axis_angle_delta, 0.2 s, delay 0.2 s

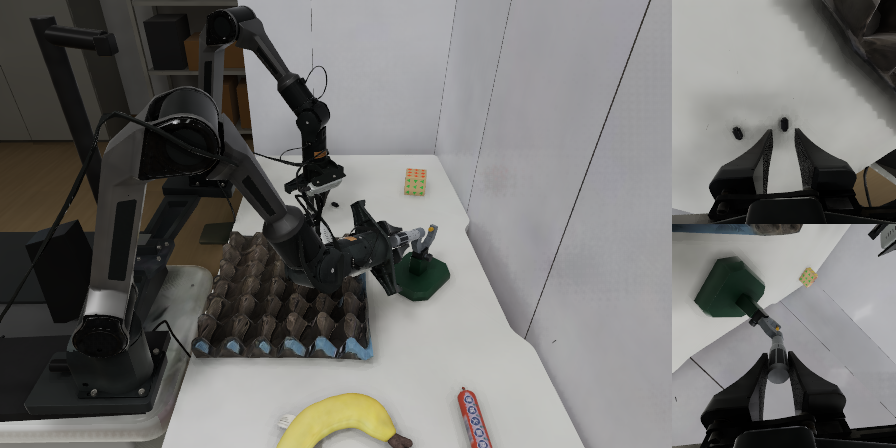R 417 -97 148, 66 69 -30, -35 64 69, 24. L 267 205 44, 0 1 -100, -80 -60 0, 27. Camera 285 -711 598, 3 83 -56, 100 -3 0

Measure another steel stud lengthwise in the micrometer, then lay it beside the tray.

right position: 0.0 0.0 0.0; gripper: 1.7
left position: -0.2 0.0 -0.5; rotation: -0.49 0.04 -0.87 0.7; gripper: 2.6
